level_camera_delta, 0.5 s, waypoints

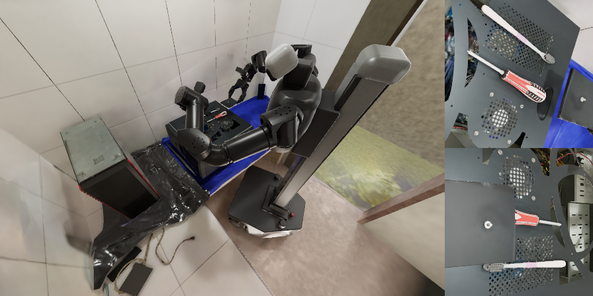R 85 675 1050, -50 75 -43, -65 0 76, 84. L -100 632 813, 28 78 56, 89 0 -45, 92. Camera 944, 1 76 65, 100 -1 0

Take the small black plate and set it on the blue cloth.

R599518614499531501482 L500500500500500500501
